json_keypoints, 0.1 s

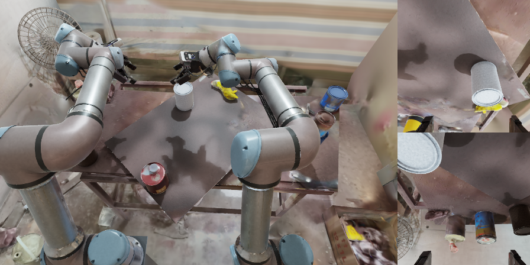R 687 145 340, 8 79 -61, -100 9 -1, 87. L 683 312 337, 11 -70 -71, 99 16 -1, 87. Camera -122 34 1061, 57 -1 -82, 2 -100 3
{"right": {"points": [677.5, 50.2, 412.8, 740.4, 139.9, 340.0, 633.5, 150.0, 339.4]}, "left": {"points": [670.0, 395.4, 421.8, 736.2, 320.4, 336.5, 630.4, 303.0, 337.1]}}

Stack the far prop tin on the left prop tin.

{"right": {"points": [686.6, 35.8, 398.1, 750.3, 125.5, 326.0, 643.3, 136.5, 325.4]}, "left": {"points": [680.2, 381.7, 410.0, 746.4, 306.8, 324.5, 640.3, 289.5, 325.2]}}
